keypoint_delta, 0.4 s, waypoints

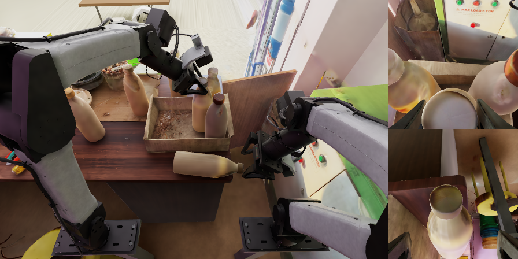R 141 486 265, -50 87 6, -13 -1 -99, 73. L 18 364 456, 75 65 11, 12 3 -99, 42. Camera 568, -1 78 62, 100 2 0

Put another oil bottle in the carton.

R500500500501500505500500496 L504511501494500540504502456
